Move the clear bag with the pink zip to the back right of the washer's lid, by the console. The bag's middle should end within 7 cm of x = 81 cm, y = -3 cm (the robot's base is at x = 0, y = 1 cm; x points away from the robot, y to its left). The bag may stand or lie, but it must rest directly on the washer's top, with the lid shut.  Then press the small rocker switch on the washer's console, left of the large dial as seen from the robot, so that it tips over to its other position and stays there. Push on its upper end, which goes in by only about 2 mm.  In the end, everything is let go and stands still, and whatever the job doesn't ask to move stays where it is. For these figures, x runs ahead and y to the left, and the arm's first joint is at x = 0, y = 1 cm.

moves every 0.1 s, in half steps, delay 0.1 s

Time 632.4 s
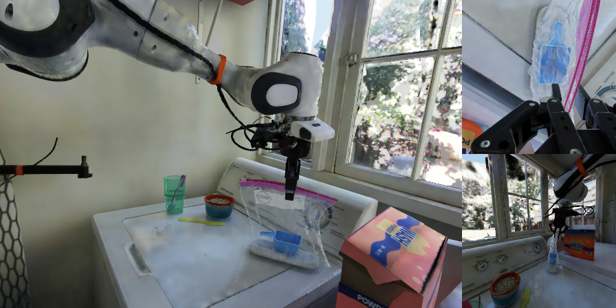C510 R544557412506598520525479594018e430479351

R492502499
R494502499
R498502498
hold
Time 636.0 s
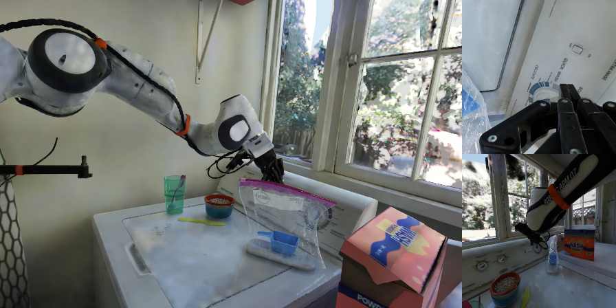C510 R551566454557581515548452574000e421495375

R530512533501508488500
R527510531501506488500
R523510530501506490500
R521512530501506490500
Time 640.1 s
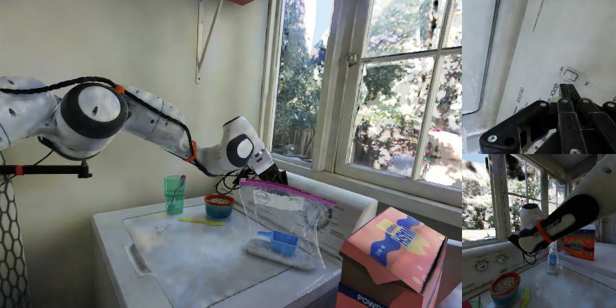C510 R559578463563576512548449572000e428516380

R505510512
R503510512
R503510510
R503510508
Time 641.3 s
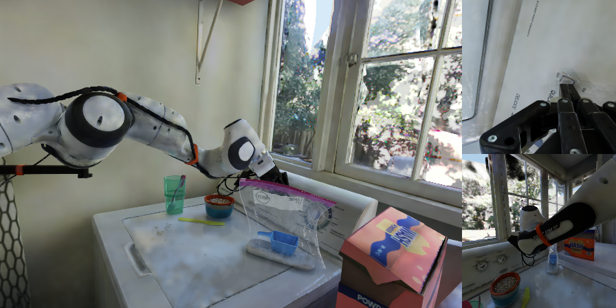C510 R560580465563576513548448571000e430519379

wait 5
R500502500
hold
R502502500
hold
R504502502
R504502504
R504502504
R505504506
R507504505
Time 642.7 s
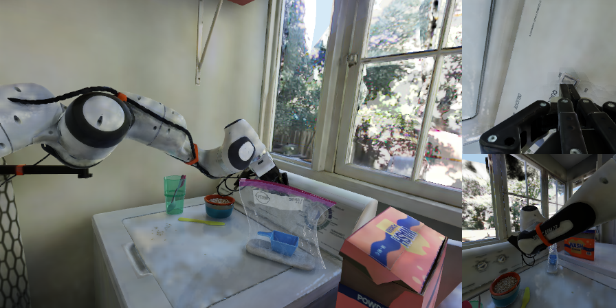C510 R560580465563576513548448571000e430520379

R507504505
R507504505
R507504505
R504504504
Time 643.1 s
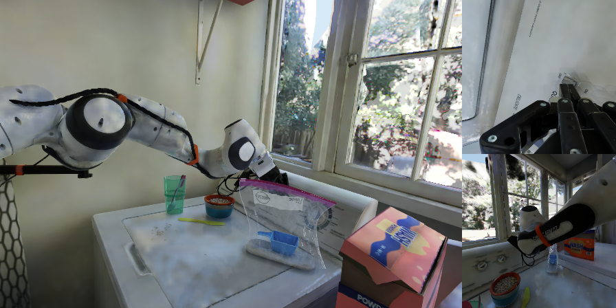C510 R560580465563576513548448571000e430520379

R504502504
R502502502
hold
hold
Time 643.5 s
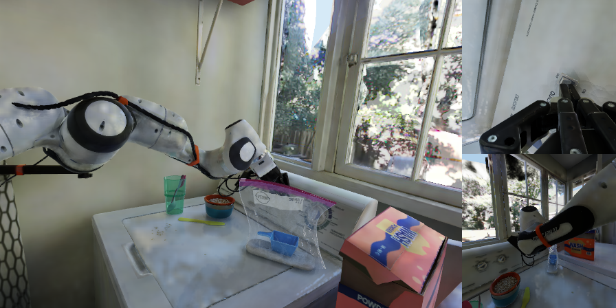C510 R561580465564576513548448571000e431521379

R500504500
R500504500
R500504500
R500504500
R500504500
R500504500
R500504500
R496502498
R494498497
R487490491
R481480488
R476450478502500502532
R469416471500500502532
R464388463500500502540
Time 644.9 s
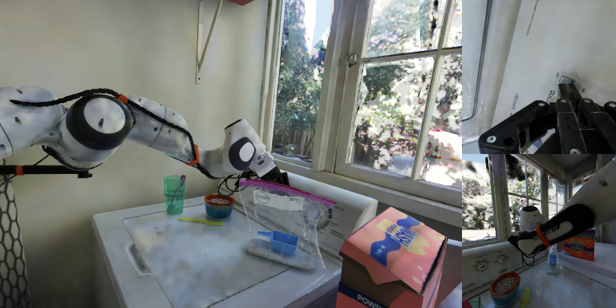C510 R561577465564576514547447571012e429517379

R459372456500500502540
R462404460498500502540
R466442463498502502540
R472478467496502502540
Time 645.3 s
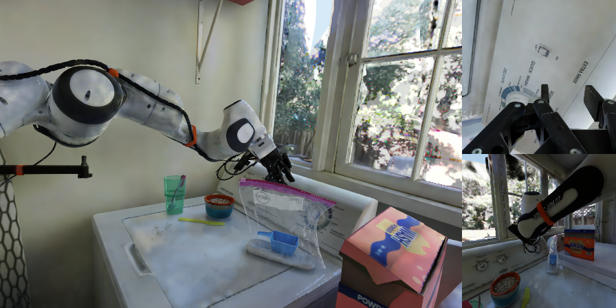C510 R558562463563576516547446570049e426507378

R479494472496502502535
R485496475496502500525
R488490479498502498516
R488490479498502498507
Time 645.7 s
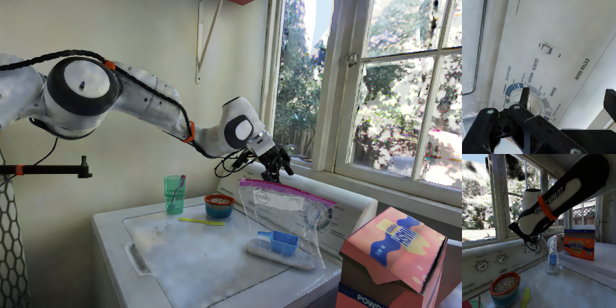C510 R557561462563576516547446570084e424503378

R490502477
R495518474494504503500
R500526476496504502500
R504526483
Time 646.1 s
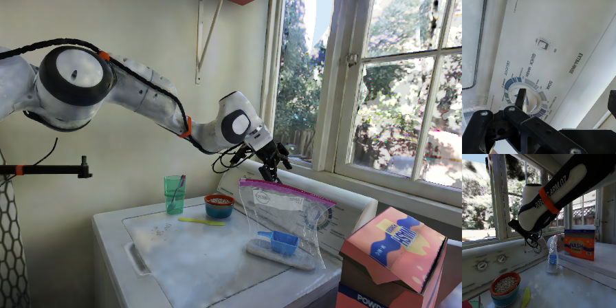C510 R555559460563576515547447571084e422500378

R505516493
R504506502
R503498506
R503496508
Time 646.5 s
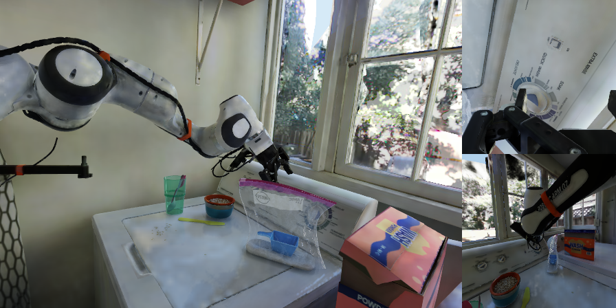C510 R555562459563577514548448571084e422500378

R503496508
R505498506
R505498506
R504498504
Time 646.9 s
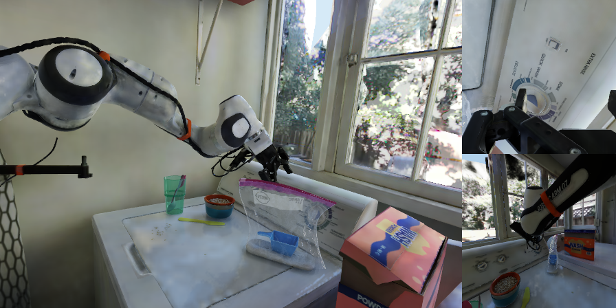C510 R555561459563576514548448570084e422500378

R504500502
R504502502
R504504500
R504504500
R504504500
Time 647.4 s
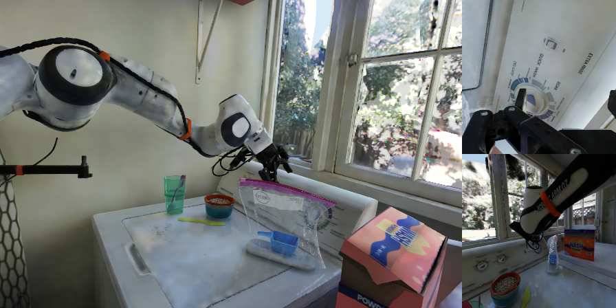C510 R555561460563576514548447570084e422500378

R504502500
hold
hold
hold
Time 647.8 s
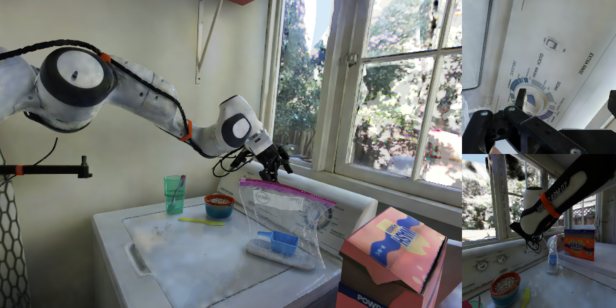C510 R556561460564576514547447570084e422501378

hold
hold
hold
hold
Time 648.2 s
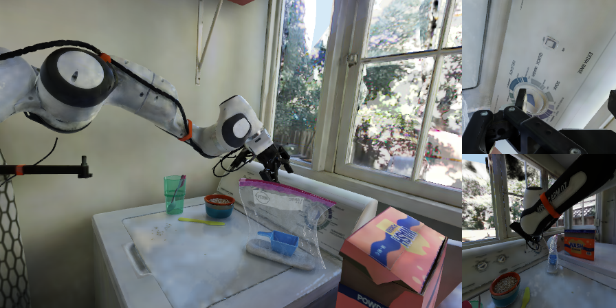C510 R556561460564576514547447570084e422501378

hold
hold
hold
hold
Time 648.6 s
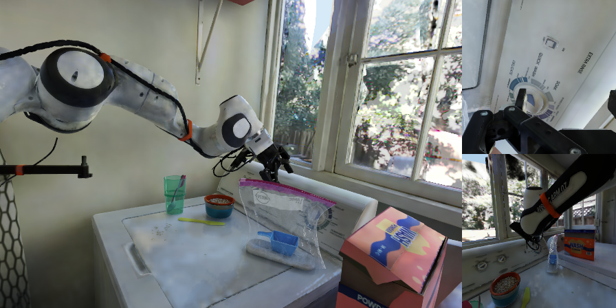C510 R556561460564576514547447570084e422501378

hold
hold
hold
hold
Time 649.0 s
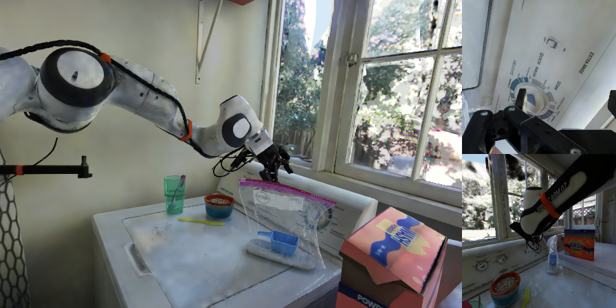C510 R556561459563576514548447570084e422501378

done
